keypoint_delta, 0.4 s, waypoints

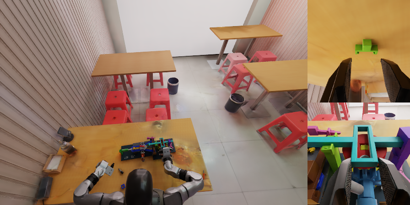R 39 984 420, -16 28 95, 99 5 15, 30. L -429 1032 289, -46 87 18, -36 0 -93, 35. Camera 1085, -2 74 67, 100 3 0

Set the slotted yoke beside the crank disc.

R498504500519503502492497498 L500500500498500495501500504
